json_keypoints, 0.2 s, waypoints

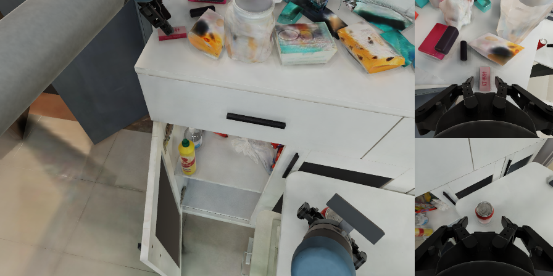R 368 -234 440, 50 -36 -79, -58 -82 1, 85. L 710 229 660, 19 -43 -88, -92 -40 0, 54. Camera 153 3 1044, 54 12 -84, 22 -98 0
{"right": {"points": [308.3, -190.7, 534.3, 398.7, -191.2, 439.6, 337.9, -276.7, 440.1]}, "left": {"points": [687.2, 280.7, 765.4, 676.2, 214.0, 659.5, 743.8, 243.5, 659.6]}}

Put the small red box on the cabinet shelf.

{"right": {"points": [308.2, -190.9, 534.4, 398.6, -191.1, 439.6, 338.0, -276.8, 440.1]}, "left": {"points": [688.9, 273.6, 753.1, 677.3, 207.1, 647.2, 745.2, 236.6, 647.1]}}
